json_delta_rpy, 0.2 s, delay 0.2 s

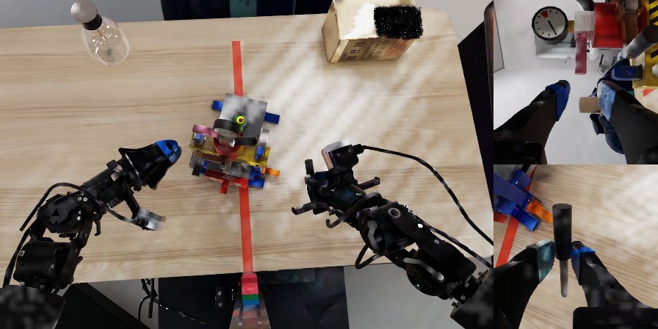R 266 -134 105, 51 32 -80, 29 -94 -19, 13. L 309 104 208, 51 -86 1, 2 -1 -100, 26. Camera 154 1 750, 22 -2 -98, -5 -100 1

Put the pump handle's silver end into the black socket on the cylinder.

{"right": {"position": {"x": 1.4, "y": 2.6, "z": 15.3}, "rotation": {"roll": 4.8, "pitch": -5.6, "yaw": -3.3}, "grip": 0.00}}
